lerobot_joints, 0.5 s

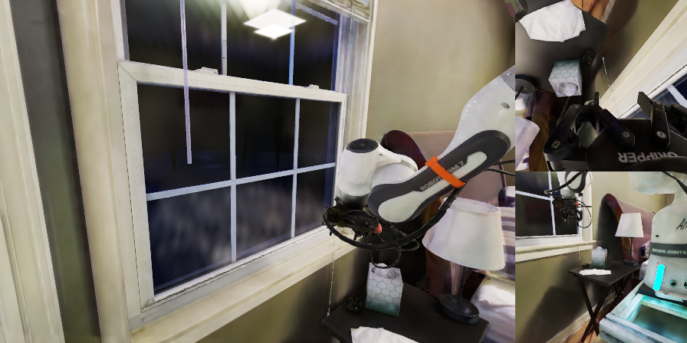R joints -62 10 51 -126 -46 145 89, 601 -158 321, 28 -35 -90, 90 42 11, 69. Camera 224 542 680, 74 -65 -20, -66 -75 1
{"j1.pos": -61.5, "j2.pos": 9.6, "j3.pos": 51.0, "j4.pos": -125.6, "j5.pos": -45.5, "j6.pos": 145.3, "j7.pos": 88.7, "grip.pos": 78}

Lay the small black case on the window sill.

{"j1.pos": -56.6, "j2.pos": 20.5, "j3.pos": 44.9, "j4.pos": -119.2, "j5.pos": -49.7, "j6.pos": 138.6, "j7.pos": 97.0, "grip.pos": 78}
